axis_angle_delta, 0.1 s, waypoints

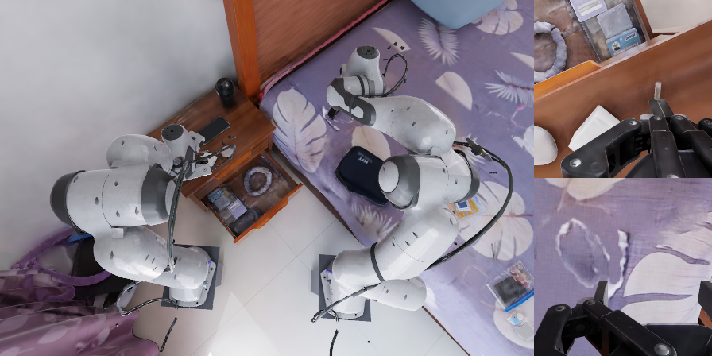R 663 -253 159, 0 1 -100, -77 64 0, 89. L 395 343 47, -1 1 -100, -34 94 1, 4. Camera 10 18 1163, 31 1 -95, 7 -100 1

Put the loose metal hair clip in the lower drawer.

right position: 0.0 0.1 0.0; rotation: 0.54 -0.62 0.57 0.6; gripper: 8.8
left position: -0.6 -4.9 3.3; rotation: -0.25 -0.72 -0.65 1.1; gripper: 0.0
